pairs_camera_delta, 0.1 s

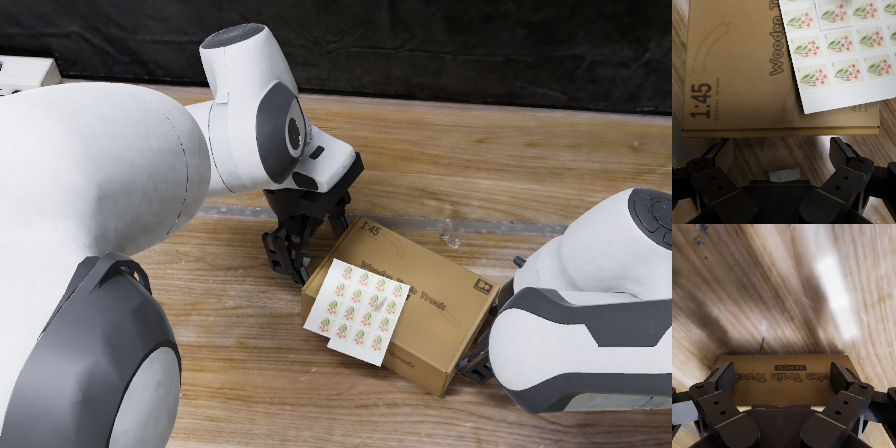R 178 143 832, -28 45 85, -54 66 -53, 85. L -17 43 906, 27 72 64, -54 66 -52, 85. Camera 794, 0 -61 -79

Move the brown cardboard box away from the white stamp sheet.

R: position x=-9 y=-5 z=+6 rotation rx=+1.0 ry=-0.4 rz=+0.7 | L: position x=+10 y=+8 z=+1 rotation rx=-0.7 ry=+1.0 rz=-0.3
